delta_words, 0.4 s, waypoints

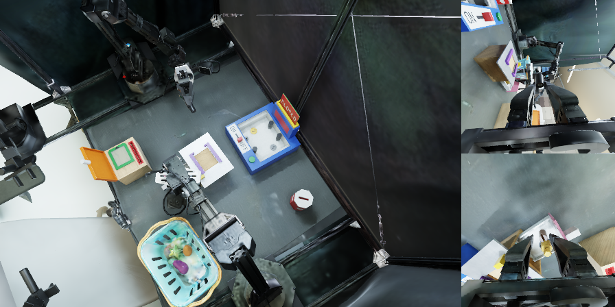R -169 1125 234, 1 99 -12, -100 1 2, 32. L -139 983 484, 31 0 -95, 0 -100 0, 18. Camera 1193, 0 95 30, 100 0 0

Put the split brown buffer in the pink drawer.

R left 3 up 53 away 2 tipaway 1 tipleft 1 open 1 L up 1 tipaway 0 close 5
